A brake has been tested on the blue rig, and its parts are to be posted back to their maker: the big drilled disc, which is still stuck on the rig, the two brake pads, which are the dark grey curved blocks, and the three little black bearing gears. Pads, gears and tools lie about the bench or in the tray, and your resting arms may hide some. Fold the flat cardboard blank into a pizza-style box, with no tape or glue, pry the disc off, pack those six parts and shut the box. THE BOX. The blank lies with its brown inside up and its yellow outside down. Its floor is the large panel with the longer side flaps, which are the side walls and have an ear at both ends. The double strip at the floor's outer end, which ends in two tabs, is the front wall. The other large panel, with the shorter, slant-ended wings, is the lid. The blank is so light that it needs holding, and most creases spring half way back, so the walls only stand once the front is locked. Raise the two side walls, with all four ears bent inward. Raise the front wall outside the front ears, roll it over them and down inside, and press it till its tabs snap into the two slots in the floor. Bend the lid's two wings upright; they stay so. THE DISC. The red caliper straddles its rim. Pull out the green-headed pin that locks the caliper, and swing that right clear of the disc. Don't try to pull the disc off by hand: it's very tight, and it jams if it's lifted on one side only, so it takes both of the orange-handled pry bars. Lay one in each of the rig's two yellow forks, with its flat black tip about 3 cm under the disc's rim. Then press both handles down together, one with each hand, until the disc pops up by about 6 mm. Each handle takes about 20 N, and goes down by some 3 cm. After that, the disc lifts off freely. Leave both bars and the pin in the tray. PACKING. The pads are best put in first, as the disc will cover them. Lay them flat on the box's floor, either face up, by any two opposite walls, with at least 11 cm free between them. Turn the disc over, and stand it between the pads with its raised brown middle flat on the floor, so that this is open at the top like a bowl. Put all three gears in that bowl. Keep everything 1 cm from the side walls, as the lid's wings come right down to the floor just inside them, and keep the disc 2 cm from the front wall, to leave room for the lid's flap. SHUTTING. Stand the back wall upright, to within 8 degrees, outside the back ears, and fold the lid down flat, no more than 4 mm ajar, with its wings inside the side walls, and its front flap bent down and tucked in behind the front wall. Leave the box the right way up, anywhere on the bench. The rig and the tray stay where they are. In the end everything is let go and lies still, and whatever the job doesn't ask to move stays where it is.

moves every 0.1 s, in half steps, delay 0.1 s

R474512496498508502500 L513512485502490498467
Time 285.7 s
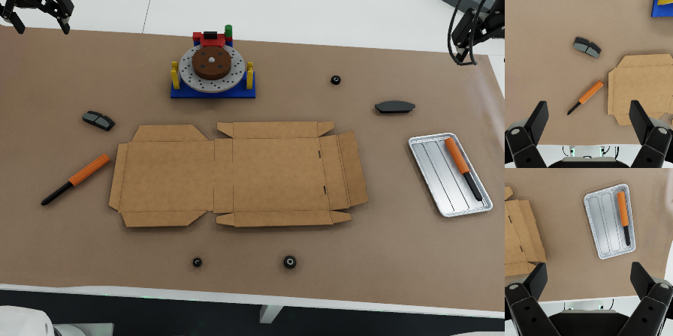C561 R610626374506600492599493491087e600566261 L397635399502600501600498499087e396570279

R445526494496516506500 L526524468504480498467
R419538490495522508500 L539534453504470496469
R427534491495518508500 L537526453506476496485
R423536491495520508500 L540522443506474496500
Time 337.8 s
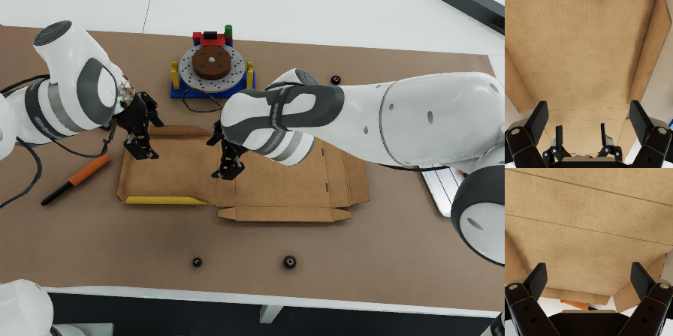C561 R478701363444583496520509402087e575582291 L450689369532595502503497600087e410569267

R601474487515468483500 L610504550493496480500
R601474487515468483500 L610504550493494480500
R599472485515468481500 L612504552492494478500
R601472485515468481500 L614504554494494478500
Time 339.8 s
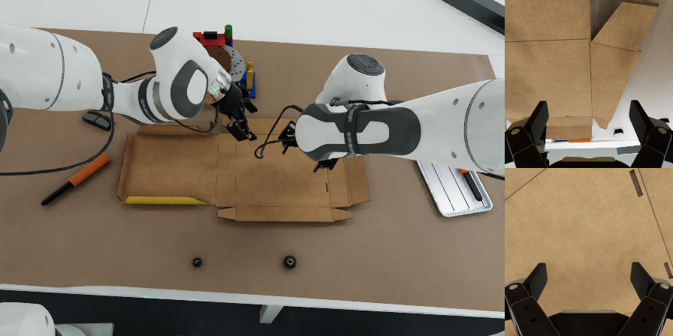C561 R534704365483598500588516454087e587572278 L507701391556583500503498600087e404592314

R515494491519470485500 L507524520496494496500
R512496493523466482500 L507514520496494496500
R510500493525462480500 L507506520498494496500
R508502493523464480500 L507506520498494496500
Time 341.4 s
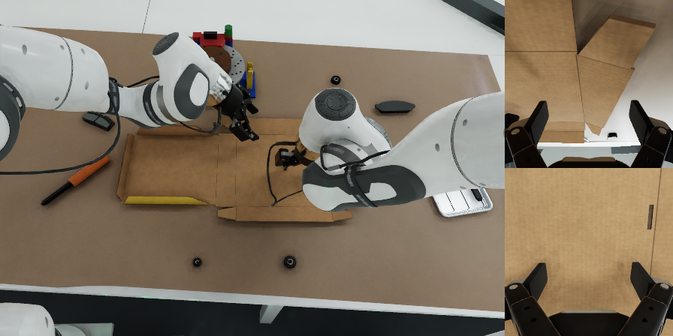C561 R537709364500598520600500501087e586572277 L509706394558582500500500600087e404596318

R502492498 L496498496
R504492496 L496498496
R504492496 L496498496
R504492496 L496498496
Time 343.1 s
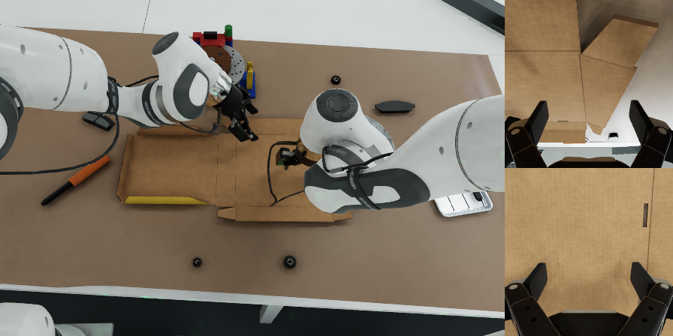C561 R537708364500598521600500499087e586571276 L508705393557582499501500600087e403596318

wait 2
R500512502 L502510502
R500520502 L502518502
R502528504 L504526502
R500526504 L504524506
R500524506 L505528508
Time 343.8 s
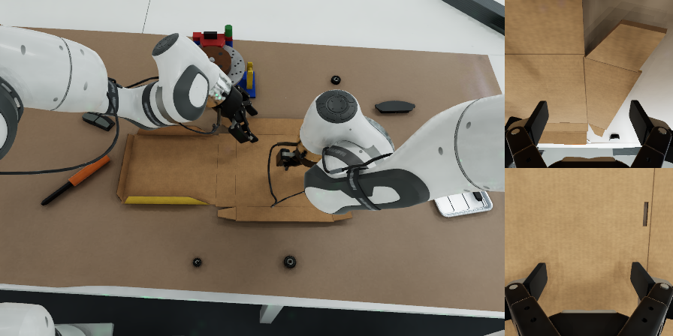C561 R538709363501598521600499500087e586571276 L508706392557582499501501600087e403596318

R497520508 L507530512
R495518508 L507532514
R495518510 L509530515
R493518511 L511526515
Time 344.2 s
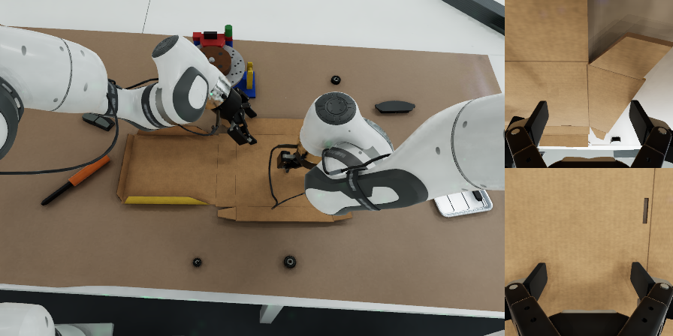C561 R539711363502598520600498500087e586572277 L507708392556583498501502600087e403596318

R493518511 L513524515
R493520511 L513522515
R491518511 L513520517
R491518511 L513520517
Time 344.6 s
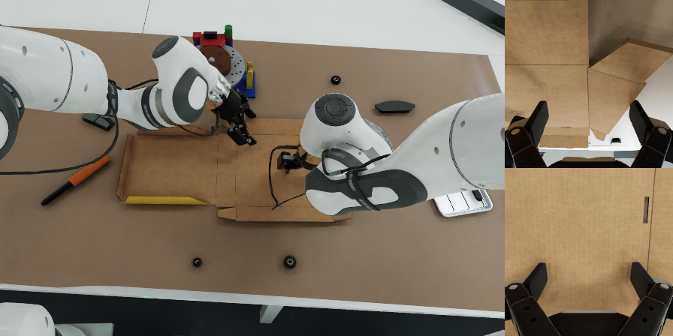C561 R539712363502598520600498500087e586572277 L507708392556583498501502600087e403596318

R491516511 L513520515
R491514511 L513514513
R491512511 L513506511
R491512511 L509498509
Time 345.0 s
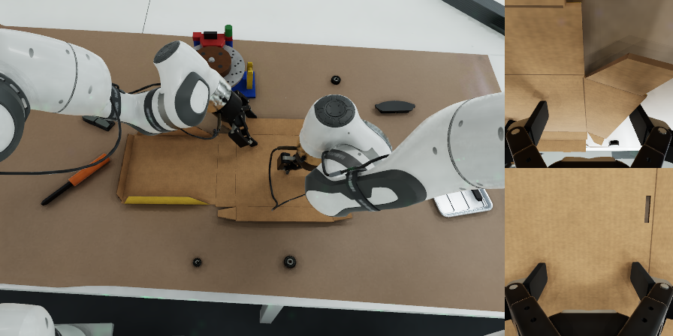C561 R539712363502598520600498500087e585572278 L508711393557582499500501600087e404598320

R493512511 L502494506
R494510506 L498494502
R496510504 L496496498
R496510504 L496498496
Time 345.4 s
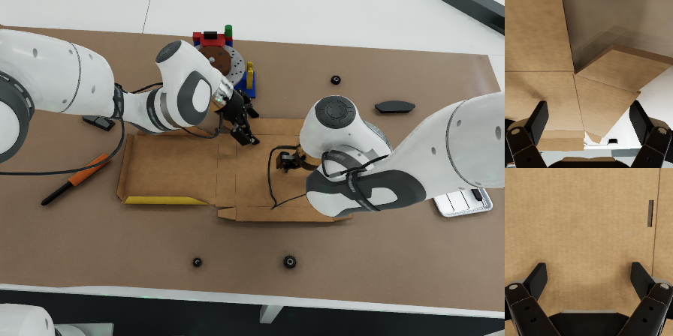C561 R538712364501598521600500499087e585573279 L510711394558582500500500600087e404599321

R496510504 L496498494
R496510502 L496498494
R496510502 L496498494
R496510502 L496498494
R496510502 L496498494
R496510502 L496498494
R496510502 L496498494
R496510502 L496498494
R496510502 L496498496
R496510502 L496498496
R496510502 L496498496
R496510502 L496498498
R496510502 L496498498
R496510502 L496498498
R496510502 L496498498
R496510502
R496510502
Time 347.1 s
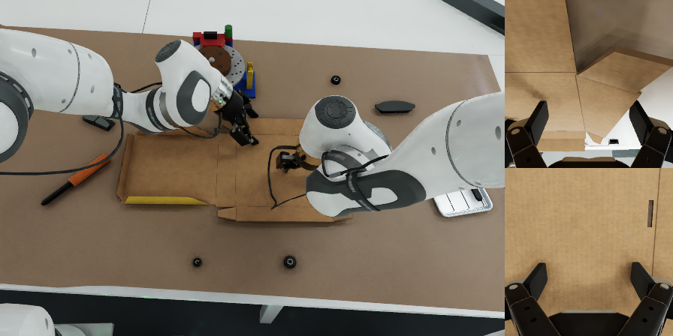C561 R538712364501598521600500499087e585573279 L509711394557582499501500600087e404599320

R496510502
R496510502
R496520502 L504500494
R498532502 L503500486
R498532502 L503500480
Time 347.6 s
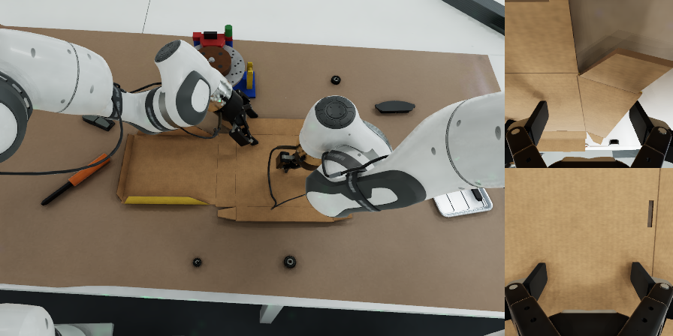C561 R538712364501598522600500499087e585573279 L509711393557582499501500600087e404599320

R498532500 L502498478
R498532500 L505494484
R500532498 L505492488
R500532498 L507490487
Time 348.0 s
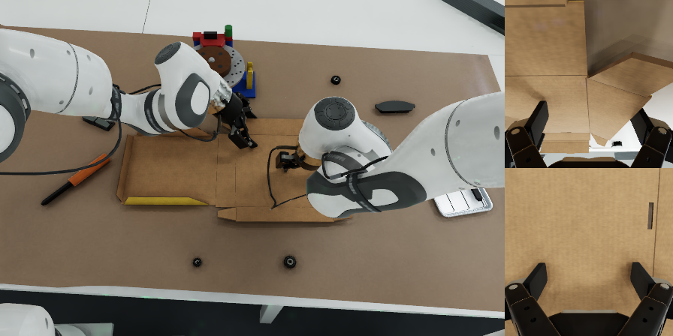C561 R538712364501597522600500500087e585573279 L508711391556583499502500600087e404598319

R500532498 L509488485
R500532498 L509484485
R500532498 L509484483
R500532498 L509482481
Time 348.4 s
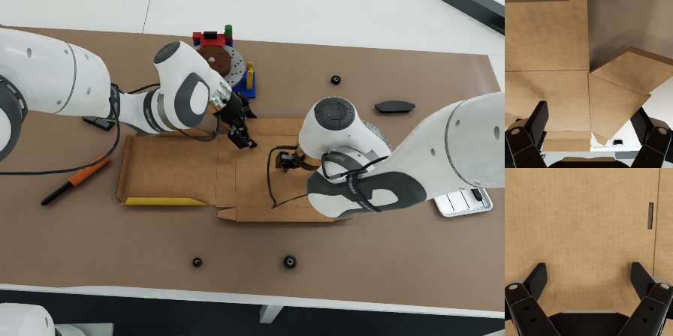C561 R538712364500597523600500500087e585573279 L508710391556583499502500600087e404597319

R500532500 L509482481
R500532500 L509482479
R500532500 L509482479
R500532498 L508482473
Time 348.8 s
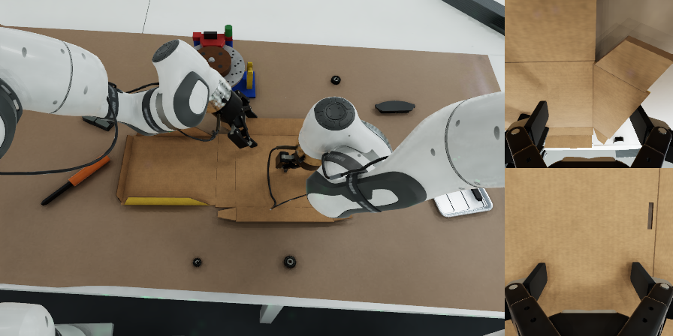C561 R538712364500597523600500500087e585573279 L508708390556583499502499600087e403595317

R500532500 L508480469
R500532498 L509482461
R500532500 L509488457
R500532498 L507494455
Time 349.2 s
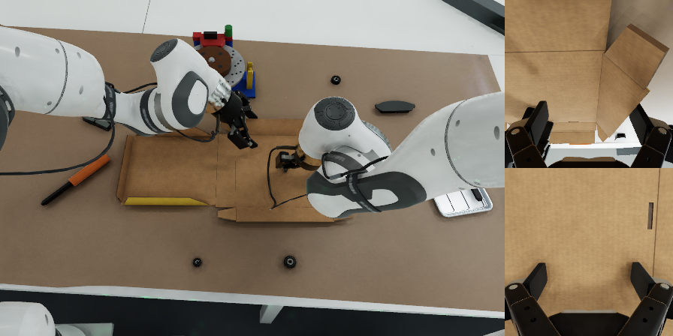C561 R538712364500597523600500500087e585573279 L508705387557582499502500600087e403593315

R500532498 L507500455
R500532498 L504500472
R500532498 L499498490
R500532498 L499494508
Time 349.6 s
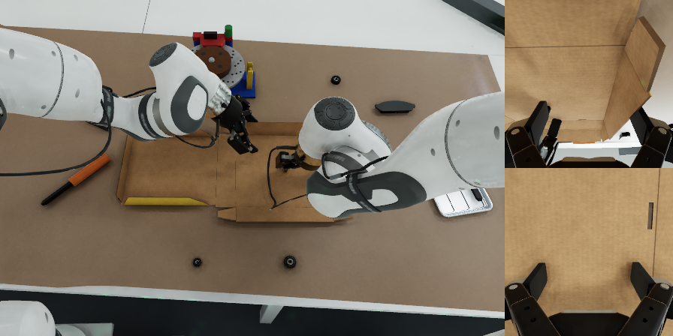C561 R538712364500597523600500500087e585573279 L508704383556583499502500600087e402590313

R500532500 L497492518
R500532498 L500490524500498498482
R500532498 L502490528500498498482
R500532498 L504492532500500498466
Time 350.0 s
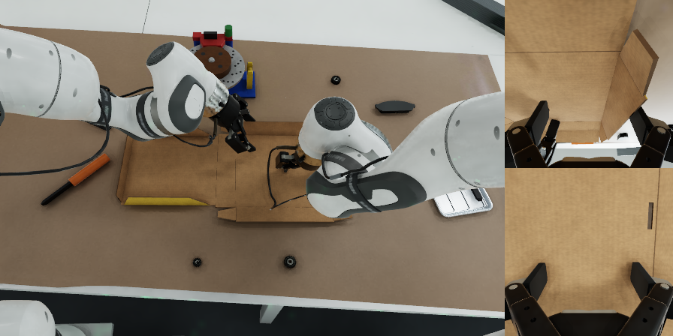C561 R538712364500597523600500500087e585573279 L506704385556583500501500600078e402590313

R500532498 L506496530498500498482
R500532500 L510500533500500498466
R500532500 L514506531498502498481
R500532498 L518506529500502498483
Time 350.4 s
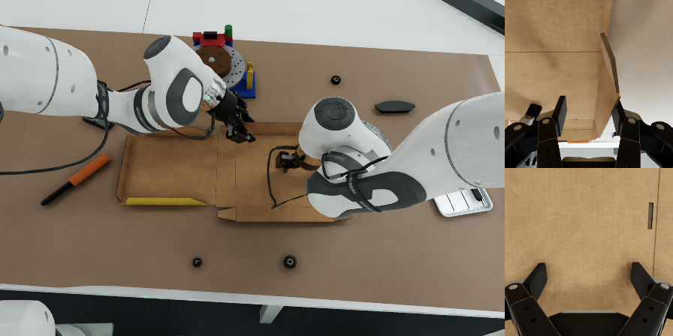C561 R538712364500597523600500500087e585573279 L505702388556583501500500600044e401590313

R500532498 L519510519500502498481
R500532498 L521512517500502498483
R500532498 L521510515500502496484
R500532498 L523512510
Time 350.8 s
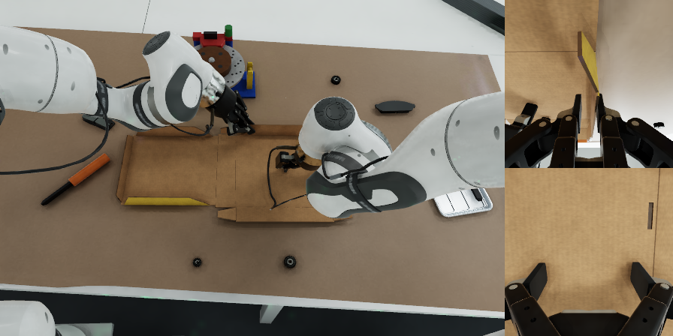C561 R538712364500597523600500500087e585573279 L504702390556583501500500600018e402591313

R500532498 L523512510
R500532498 L523512510
R500532498 L519512509
R500532498 L515508507
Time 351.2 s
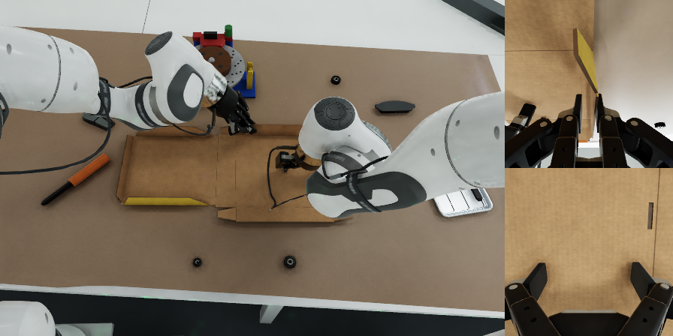C561 R538712364500597523600500500087e585573279 L506703390557582500501500600017e402592315

R500532498 L506502506
R500532498 L500496504
R500532498 L496494500
R500526498 L494492498502500502482
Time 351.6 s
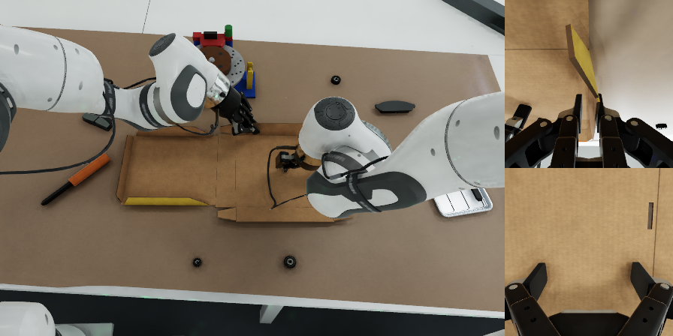C561 R538712364500597523600500500087e585573279 L508704391558582499501501600017e402594317

R500520498 L494492498502500502482
R500514498 L494494498502500502483
R500508498 L494494496
R500506498 L494494496
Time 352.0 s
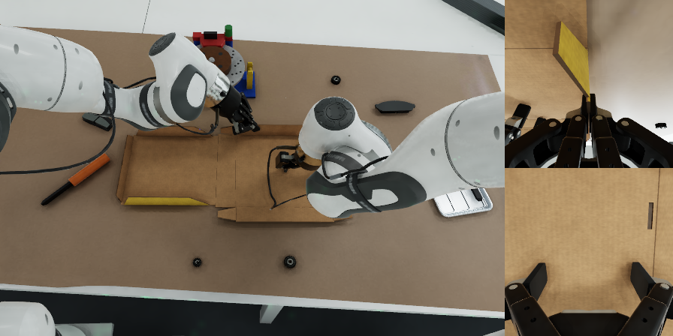C561 R538712364500597523600500500087e585573279 L508704392558582499501500600004e402594317

R500506498 L494494496
R500506498 L494494496
R500506498 L494494496
R500506498 L494496496
R500506498 L494496496
R502508498 L496498496
R502508496 L496498498
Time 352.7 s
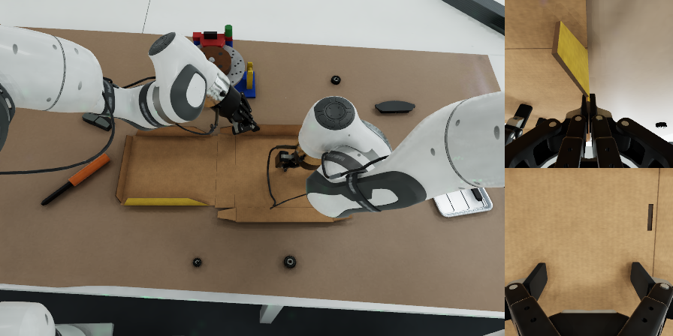C561 R537712365500597523600500500087e585573279 L507704391557582500501500600004e402594316

R502508496
R502508496
R502508496
R504508494
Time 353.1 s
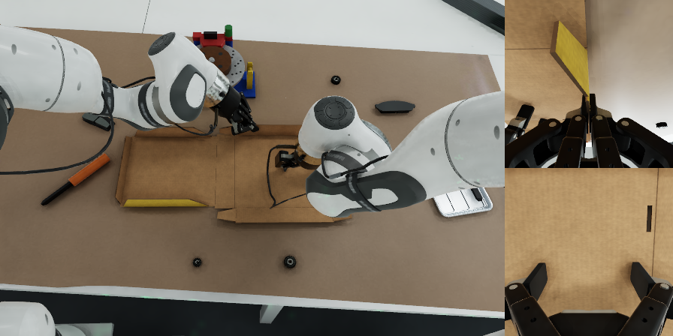C561 R537712365500597523600500500087e585573279 L507703391557582500501499600004e402593316

R504482494
R502454494
R504428494
R504402494
R512392505496494498460 L501502510498486498496
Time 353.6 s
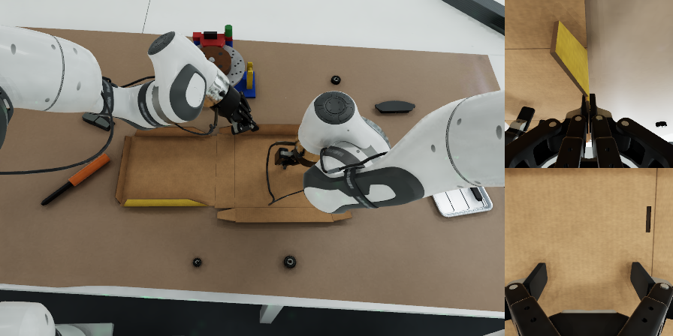C561 R537710366500598521600500498087e585572278 L507703391557582500501499600004e402593315

R521394515494490498460 L501502518498474498496
R535418536490486501460 L502500522498468498496
R544442555486482503460 L504500522498468500496
R545464563484480503460 L505500518498470500496
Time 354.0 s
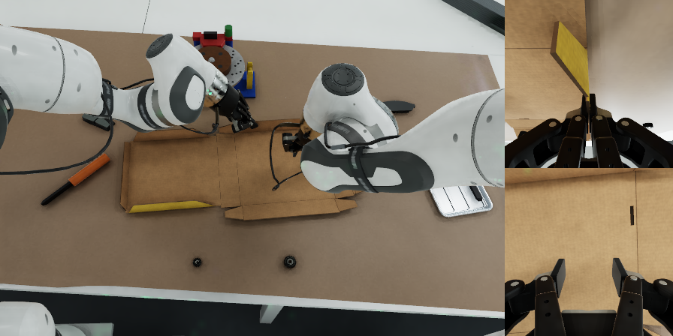C561 R539698370500598520600500501050e587570273 L506703394557582505491500600004e403593315

R543476573484478503460 L507500518500474500496
R538484580482478505466 L507502518500478500496
R530490582482478505482 L507504518500482500496
R530488586480478507493 L507506512498486500496
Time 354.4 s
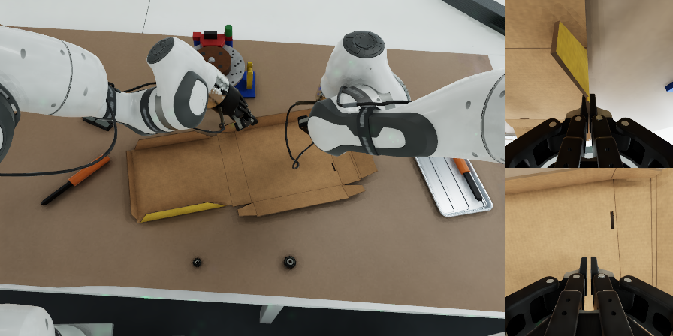C561 R546694381498599514599501510003e589572278 L506703397556582512480499598004e405592314

R528486588480478507500 L507504508498490498496
R528484586480478507500 L508504503498494498496
R522484591483480509500 L508502503
R517486593485480509500 L508502503
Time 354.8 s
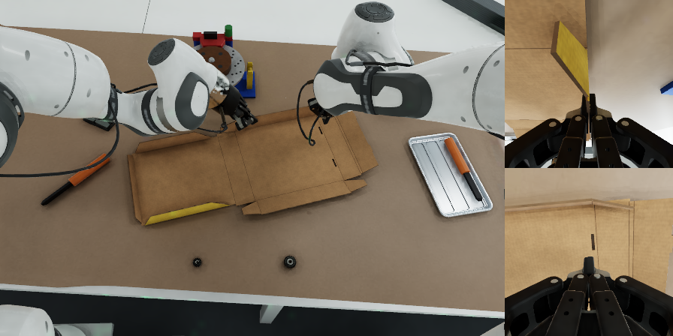C561 R553694393496600506598502518000e589577288 L506703397555582514476500597004e406592314

R510486591485482509500 L508502503
R503486564489486509500 L508502503
R494488557491490509500 L508500503
R487486549495492508500 L506500504
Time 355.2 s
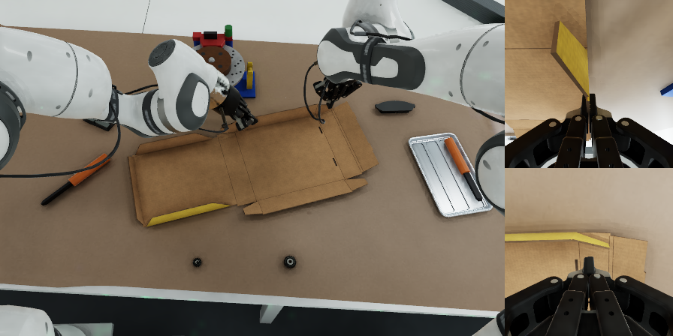C561 R556695405496600501597504524000e589584298 L506704397555582514475500597004e407592314

R487484543495494508500 L504498504
R489482539495494508500
R492482533494494506500
R492482529494494506500
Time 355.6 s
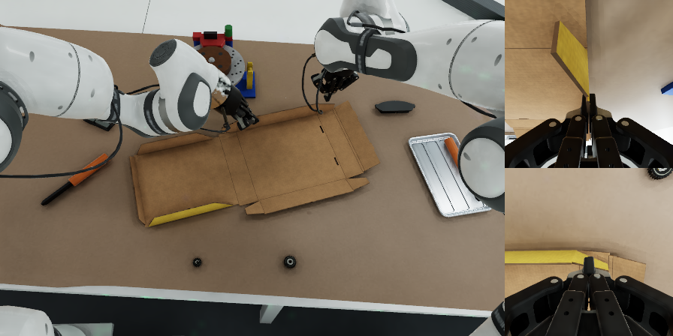C561 R556695412495600500597505524000e589589304 L507703398555582514475500597004e407592314

R494480525496494506500
R493480521496492506500
R495480518496492506500
R495480516496492506500
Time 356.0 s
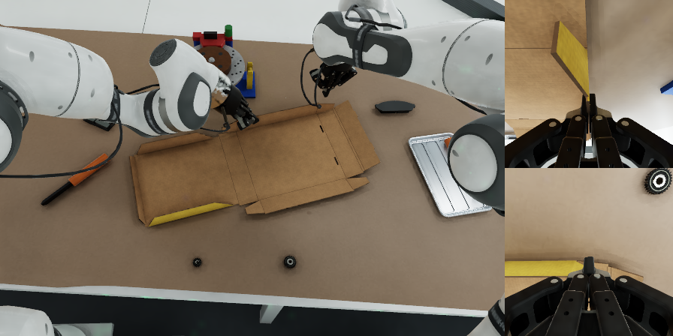C561 R555696416495600499597505524000e588593307 L507703398555582515475500597004e407592314

R497480512496494506500
R497480508496494506500
R498478502496494506500
R498478498496494506500
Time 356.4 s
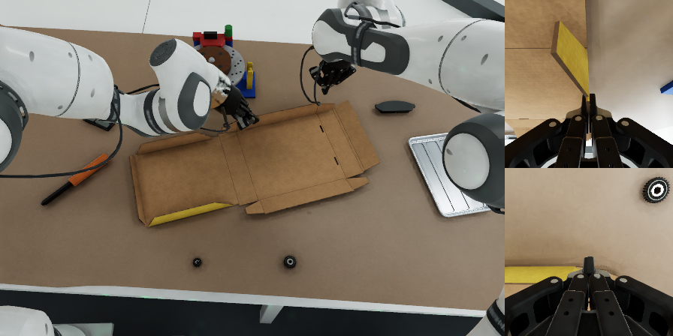C561 R555696418494600500597506524000e588595308 L507703398555582515475500597004e407592314

R498476496496494504500
R498476496496494504500
R498478496496494506500
R498484496498496506500
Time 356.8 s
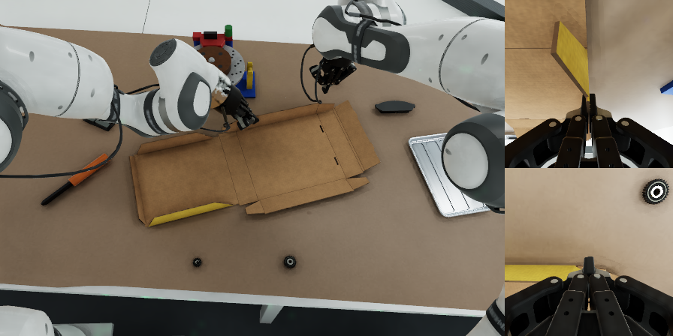C561 R555695418494600499596506526000e588595309 L507703398555582515475500597004e407592314

R500492496
R500498494
R498498494
R495498492
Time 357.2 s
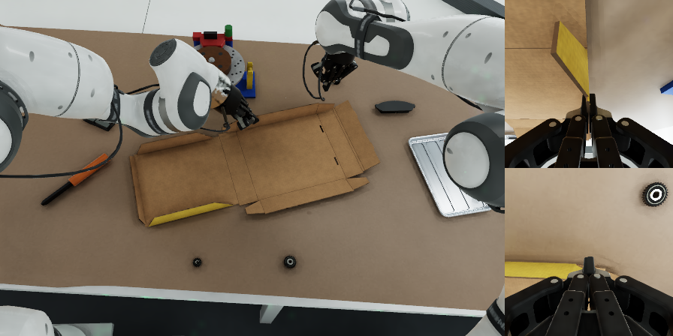C561 R555693419492600498596508527000e589595309 L507703398555582515475500597004e407592314

R496498494
R498498494
R500498494
R502498496
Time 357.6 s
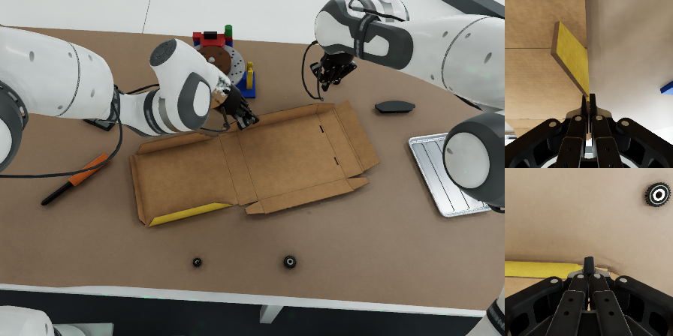C561 R554693419492600498596509527000e589595309 L507703398555582514475500597004e407592314

R504500496
R504500496
R502500496
hold
hold
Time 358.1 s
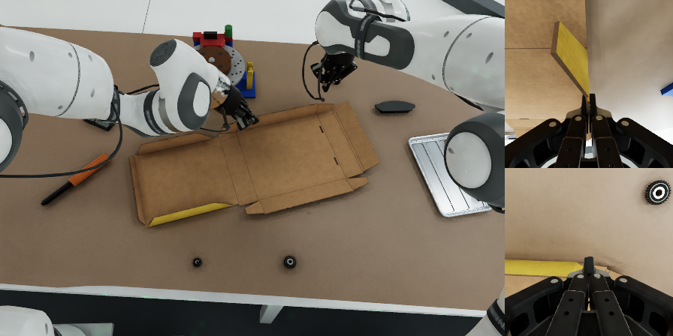C561 R555693418492600498596509527000e589595308 L507704398555582514475500597004e407592314

hold
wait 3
R500518502
R498534502
R498550504
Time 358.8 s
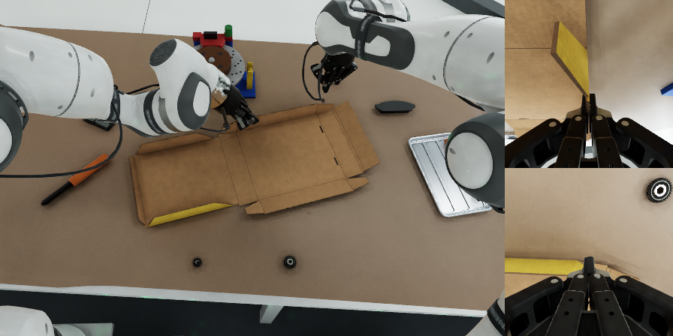C561 R555694417492600497596509527000e589594308 L507703398555582514475501597004e407592314

R498560506
R499560510
R497558514
R502542500
